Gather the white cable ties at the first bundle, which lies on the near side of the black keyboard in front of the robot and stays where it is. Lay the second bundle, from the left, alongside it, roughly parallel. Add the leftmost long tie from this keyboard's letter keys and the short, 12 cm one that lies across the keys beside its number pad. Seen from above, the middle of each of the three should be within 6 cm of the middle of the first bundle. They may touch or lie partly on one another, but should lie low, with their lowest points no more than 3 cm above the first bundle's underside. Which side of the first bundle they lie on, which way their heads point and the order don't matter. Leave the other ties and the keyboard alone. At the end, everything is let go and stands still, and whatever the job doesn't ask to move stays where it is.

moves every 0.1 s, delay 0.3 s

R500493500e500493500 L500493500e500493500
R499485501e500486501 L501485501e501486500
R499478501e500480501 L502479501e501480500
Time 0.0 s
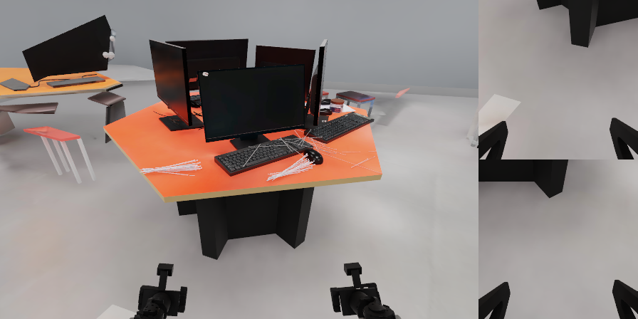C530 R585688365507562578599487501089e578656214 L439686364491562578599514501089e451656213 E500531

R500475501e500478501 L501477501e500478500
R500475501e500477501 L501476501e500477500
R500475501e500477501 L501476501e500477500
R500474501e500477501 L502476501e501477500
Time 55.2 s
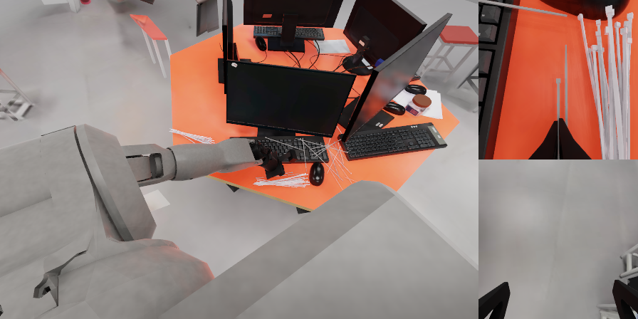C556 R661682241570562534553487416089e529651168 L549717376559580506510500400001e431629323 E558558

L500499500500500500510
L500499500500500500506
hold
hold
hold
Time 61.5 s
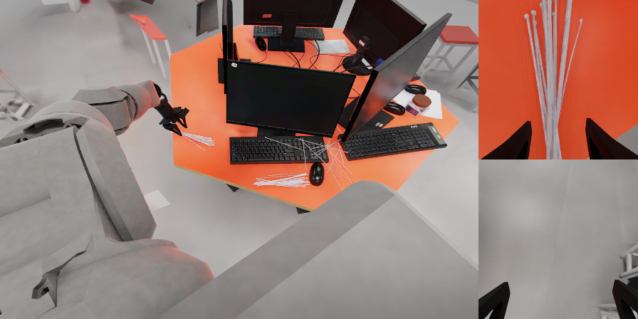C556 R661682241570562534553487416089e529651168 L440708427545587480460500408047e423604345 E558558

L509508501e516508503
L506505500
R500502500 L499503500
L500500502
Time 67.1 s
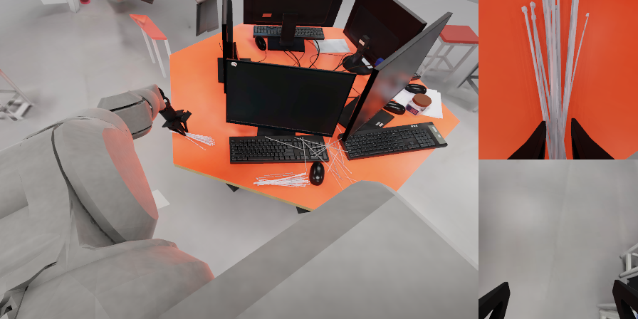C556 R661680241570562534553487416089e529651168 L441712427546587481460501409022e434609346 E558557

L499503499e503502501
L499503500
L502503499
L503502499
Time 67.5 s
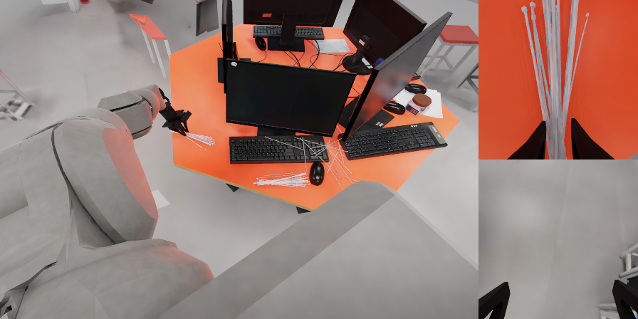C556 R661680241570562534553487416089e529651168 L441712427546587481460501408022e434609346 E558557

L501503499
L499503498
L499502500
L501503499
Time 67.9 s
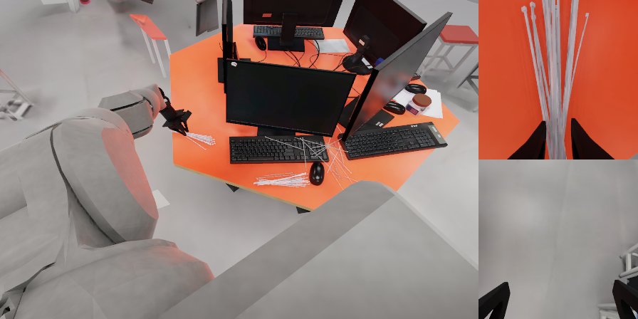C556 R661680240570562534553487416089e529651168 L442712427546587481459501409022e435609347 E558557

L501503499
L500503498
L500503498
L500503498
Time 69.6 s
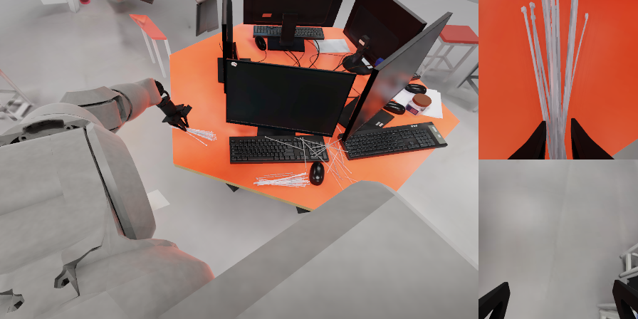C556 R661680240570562534553487416089e529651168 L444703427547587482460502408022e416601342 E558557

L549486448498497502500e456468485
L564491435498495502500e457474481
L578495423498493501500e461483476
L588497413498492501500e465493472
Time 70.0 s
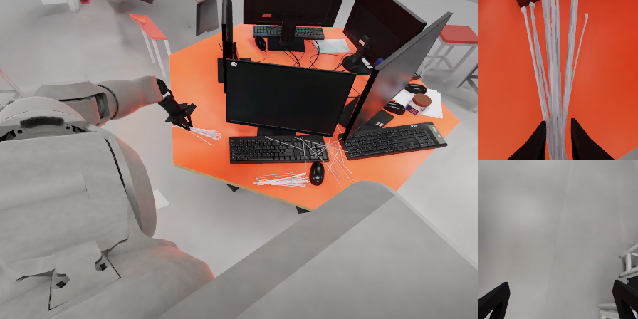C556 R661680240570562534553487416089e529651168 L450698423547587483462502407022e407596340 E558557

L592499407498492501500e472503470
L590501405498492500500e479514470
L584502410498492500500e488522471
L576502421498493500500e497528475
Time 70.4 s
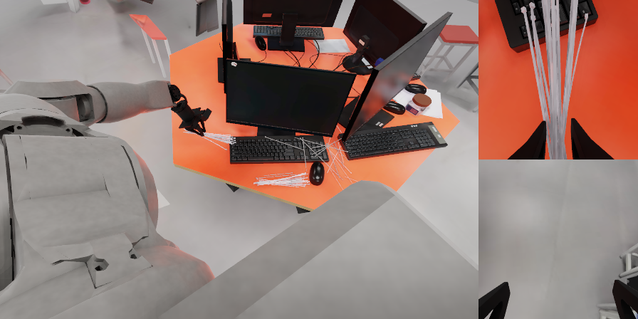C556 R661680240570562534553487416089e529651168 L469695411548587487469502405022e399592336 E558557

L567501434498495499500
L561499451500495498500
L559498458501494499500
L560498456501494499500
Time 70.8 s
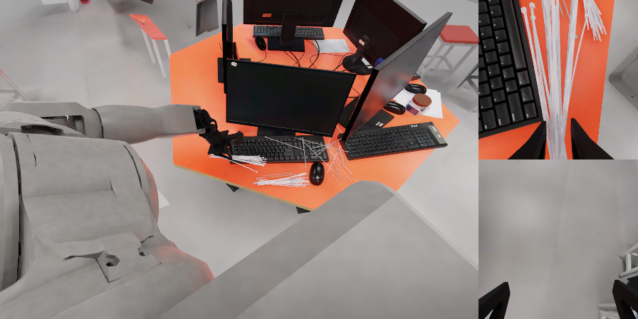C556 R661680240570562534553487416089e529651168 L497696380548587489479499402021e396598327 E558557

L560498454500495498500
L557499456500495498500
L547506468500496498500
L539514476500497498500
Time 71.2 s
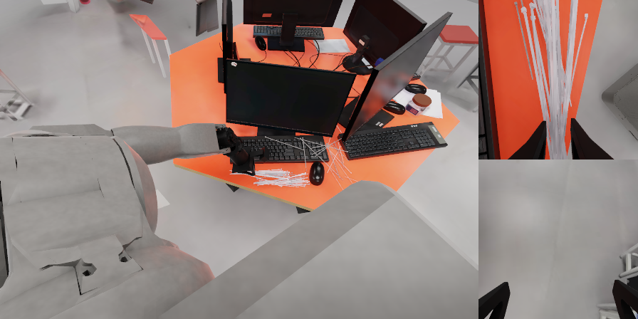C556 R661680240570562534553487416089e529651168 L519697363548588494488500401021e402610321 E558557

L524525488
L515531496
L508527500
L505520501
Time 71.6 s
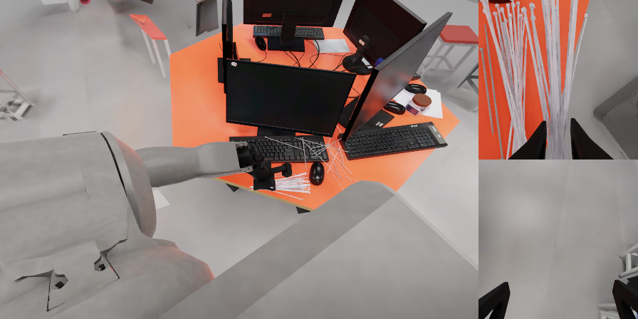C556 R661680240570562534553487416089e529651168 L535701350549587496493499400021e410622315 E558557

L504509501
L503503501
L502501500
L502502499
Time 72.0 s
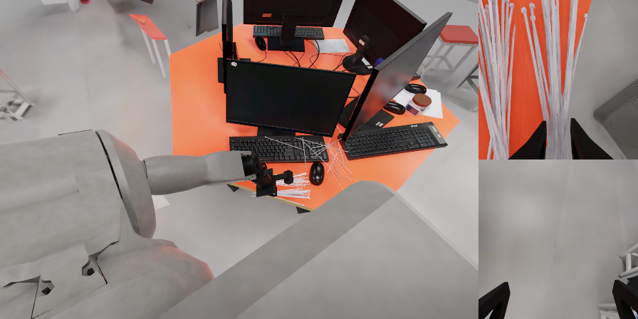C556 R661680240570562534553487416089e529651168 L537710350548587496494499400021e415626313 E558557

L502502499
L501502499
L501502499
L501502499
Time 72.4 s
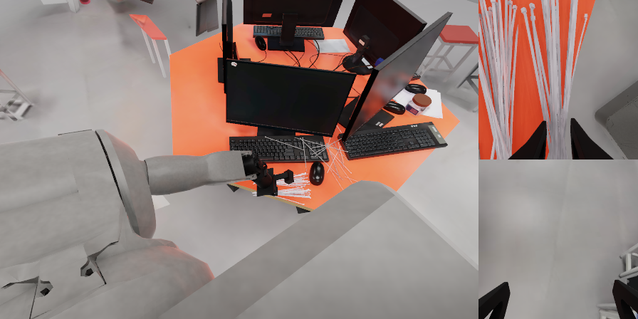C556 R661680240570562534553487416089e529651168 L537710350549587496494499400021e416627313 E558557

L501502499
L500502499
L500502499
L500502499
L500503499
L500502499
L500502499
hold
L500502500
L500502500500500500504
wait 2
L500502499
L500502499
hold
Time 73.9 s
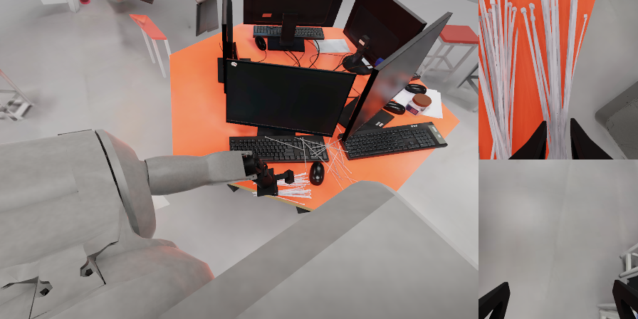C556 R661680240570562534553487416089e529651168 L538710350549587496494499400021e416627313 E558557

hold
L500502500
L500503503
L500504506
L500503506
L501503506
L501504506500499499500
L501505505
L500506502
L500506501
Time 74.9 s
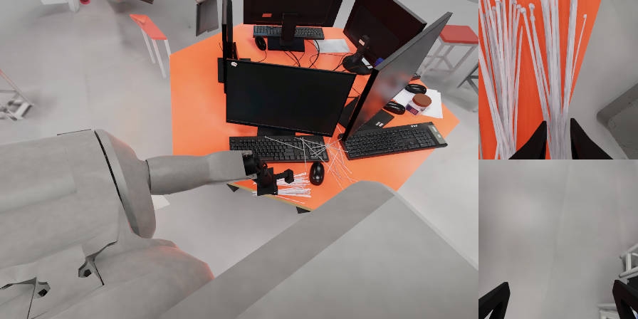C556 R661680240570562534553487416089e529651168 L538711352549587497494500400021e417627313 E558557

L500500500
L500500500
hold
hold
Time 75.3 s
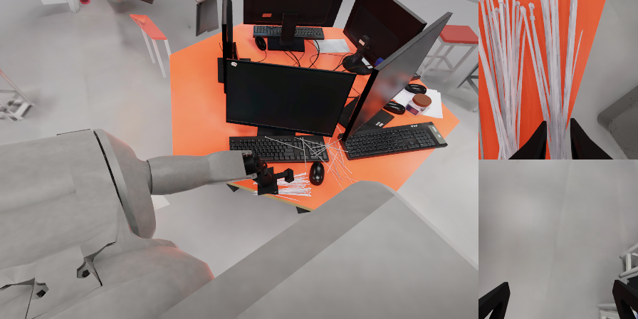C556 R661680240570562534553487416089e529651168 L539712352550587497495500400021e417628313 E558557

hold
L499502500500500500504
L499502500500500500504
hold
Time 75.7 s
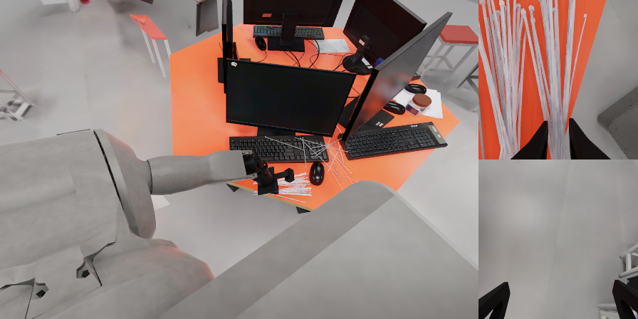C556 R661680240570562534553487416089e529651168 L539711352550586497494500400017e417628313 E558557

L500502501500500500504
hold
L499502500500500500504
L499503500
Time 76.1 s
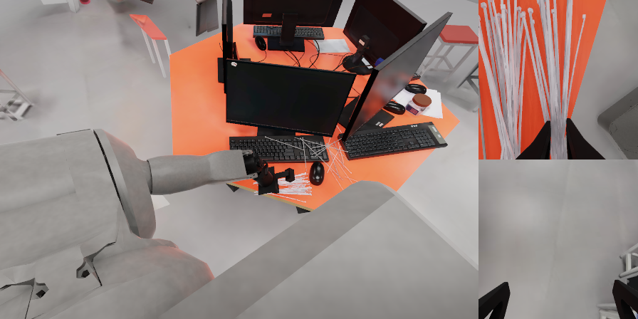C556 R661680240570562534553487416089e529651168 L539711353551586497494500400013e417628313 E558557

L499502499500500500516
L499502498500500500517
L499498498500500500511
L499495498
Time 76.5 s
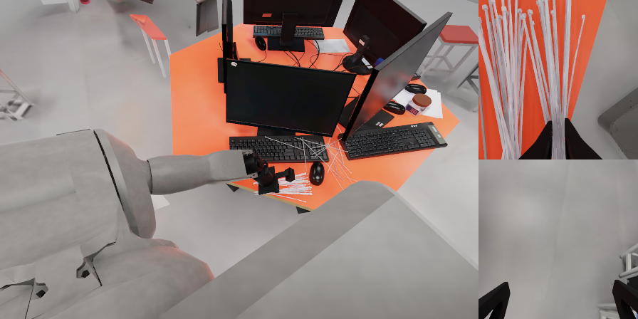C556 R661680240570562534553487416089e529651168 L540710353551586497494500400013e417628313 E558557

L500486498
L500479500
L499468502
L498462502
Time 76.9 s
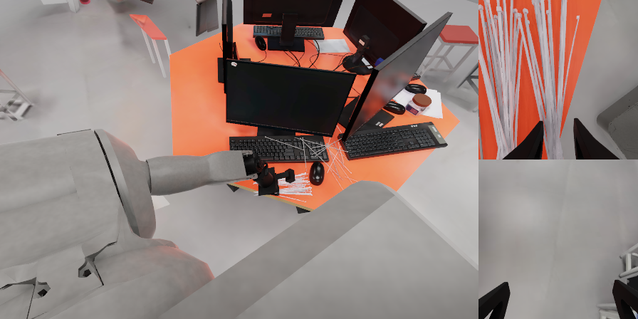C556 R661680240570562534553487416089e529651168 L539709351551586497494500400026e416627313 E558557

L484463514
L471468526
L456480539
L450488543e470461520
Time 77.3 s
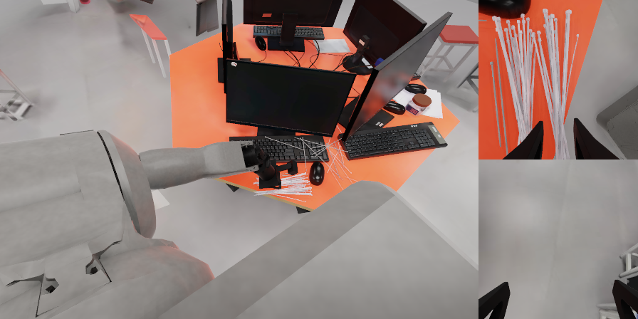C556 R661680240570562534553487416089e529651168 L539696353551586498495500400026e412623315 E558557

L450492539e474463517
L451494539
L461495533
L468497525
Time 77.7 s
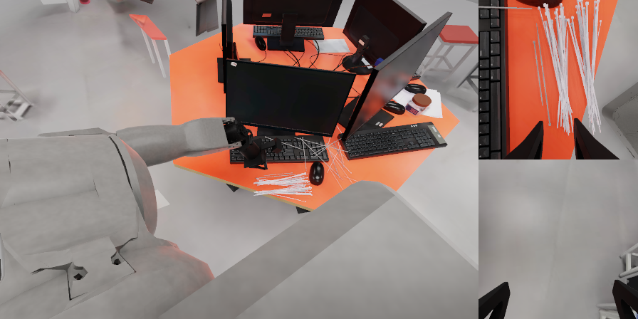C556 R661680240570562534553487416089e529651168 L524685368552586498495501400026e403611321 E558557

L477499515
L484500510
L493501505
L498501501
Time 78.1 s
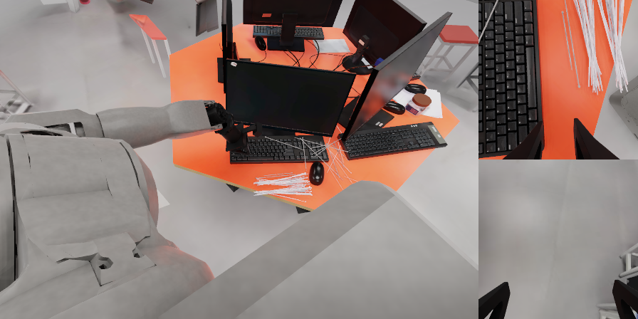C556 R661680240570562534553487416089e529651168 L510682381550586498495501400026e396601325 E558557

hold
hold
hold
hold
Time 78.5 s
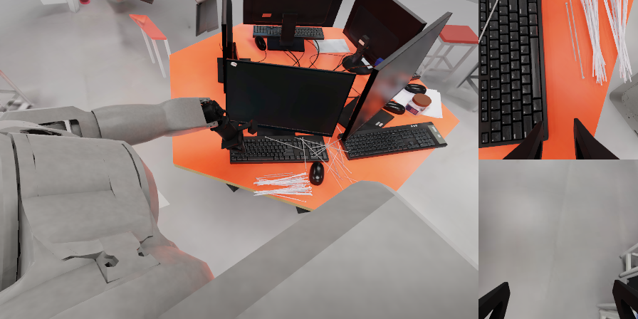C556 R661680240570562534553487416089e529651168 L507682383550587498495501400026e395600325 E558557

hold
hold
hold
hold
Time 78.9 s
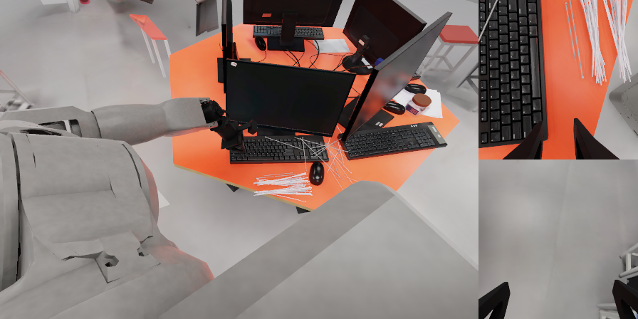C556 R661680240570562534553487416089e529651168 L507682383550587498495501400026e395600325 E558557

hold
hold
hold
hold
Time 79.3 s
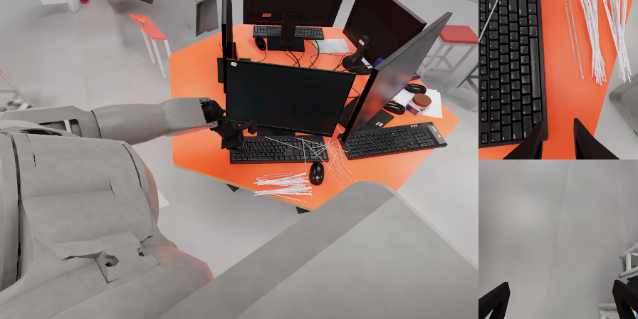C556 R661680240570562534553487416089e529651168 L507682383550587498495500400026e395600325 E558557

hold
hold
hold
hold
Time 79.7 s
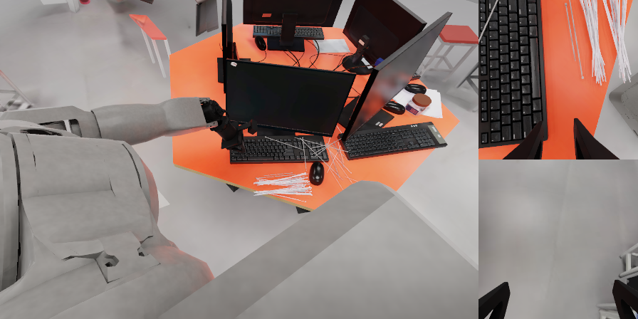C556 R661680240570562534553487416089e529651168 L507682383550587498495500400026e395600325 E558557

hold
hold
hold
hold
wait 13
done
